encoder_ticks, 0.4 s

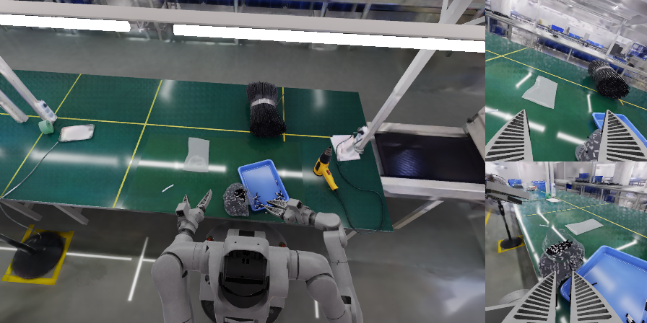R joints -105 -29 21 -141 11 -34 64, 356 -97 172, 40 78 -47, 89 -46 0, 21. L joints 141 -17 -8 -168 -17 31 -11, 359 253 230, 93 -1 -36, 11 -94 33, 119. Camera -175 7 1374, 55 3 -84, 8 -100 1
851,1723,2289,440,2171,1666,2773,21,3650,1852,1952,140,1851,2404,1927,119

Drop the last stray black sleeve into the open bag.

905,1624,2226,631,2212,1829,2792,23,3650,1852,1952,140,1851,2404,1927,119
